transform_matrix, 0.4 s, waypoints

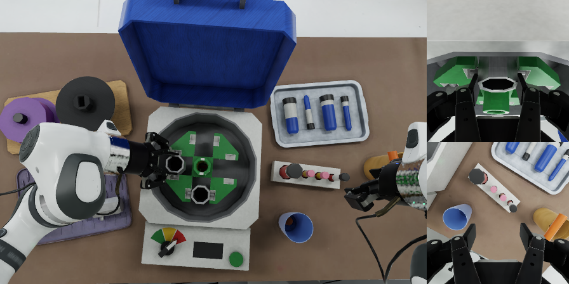R 448 -318 271, 0 0 -100, 56 -83 0, 67. L 500 101 120, -4 -61 -79, 100 -6 0, 49. Camera 444 9 851, 16 -2 -99, 0 -100 2
right matrix: 0.828 0.561 0.000 0.448 0.561 -0.828 -0.001 -0.318 0.000 0.001 -1.000 0.271; gripper: 0.067
left matrix: 0.049 0.998 -0.042 0.500 0.789 -0.064 -0.611 0.101 -0.612 -0.004 -0.791 0.120; gripper: 0.049

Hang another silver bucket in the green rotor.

right matrix: 0.828 0.561 0.000 0.448 0.561 -0.828 0.000 -0.318 -0.001 0.000 -1.000 0.271
left matrix: 0.049 0.998 -0.042 0.500 0.789 -0.064 -0.611 0.101 -0.612 -0.003 -0.791 0.120; gripper: 0.014
